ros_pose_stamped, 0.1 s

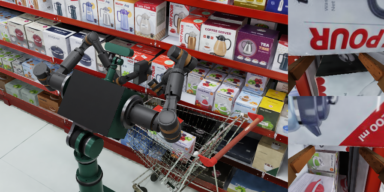R 744 -81 193, 96 25 -14, 15 0 99, 72. L 741 88 193, 99 -8 -14, -14 0 -99, 72. Base. Head 0 30. Camera -827 -907 1237, 69 46 -56, 55 -83 0
right_pose: {position: {x: 0.7442, y: -0.0807, z: 0.1929}, orientation: {x: 0.474, y: 0.589, z: 0.524, w: 0.392}}
right_gripper: {position: 0.0719}
left_pose: {position: {x: 0.7407, y: 0.0877, z: 0.1927}, orientation: {x: -0.516, y: 0.551, z: -0.485, w: 0.441}}
left_gripper: {position: 0.0720}
base: {forward: 0.0000, left: 0.0000, turn_left: 0.000}
head: {pan: 0.000, tilt: 0.522}

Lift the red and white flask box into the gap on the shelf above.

right_pose: {position: {x: 0.7435, y: -0.0770, z: 0.1927}, orientation: {x: 0.472, y: 0.591, z: 0.528, w: 0.386}}
left_pose: {position: {x: 0.7405, y: 0.0848, z: 0.1925}, orientation: {x: -0.513, y: 0.555, z: -0.489, w: 0.435}}
left_gripper: {position: 0.0709}
base: {forward: -0.0001, left: 0.0001, turn_left: 0.000}
head: {pan: 0.000, tilt: 0.524}
